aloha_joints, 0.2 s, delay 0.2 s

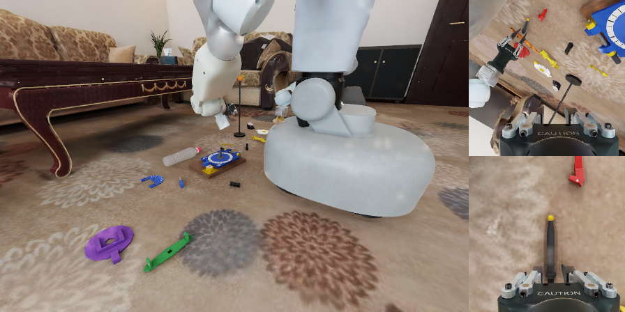R joints -67 47 -2 88 -46 -15 -58, 245 -326 26, 0 -1 -100, 99 11 0, 28. L joints 37 -30 37 -94 114 -2 -35, 358 58 272, 23 -90 -37, 76 40 -51, 31. Camera -126 840 474, 47 -78 -41, -86 -52 0
[0.645, -0.526, 0.651, -1.634, 1.982, -0.035, -0.611, 0.31, -1.176, 0.825, -0.027, 1.534, -0.796, -0.254, -1.006, 0.28]

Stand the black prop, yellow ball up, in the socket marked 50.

[0.645, -0.526, 0.651, -1.634, 1.982, -0.035, -0.611, 0.32, -1.169, 0.838, -0.035, 1.509, -0.799, -0.243, -0.996, 0.29]
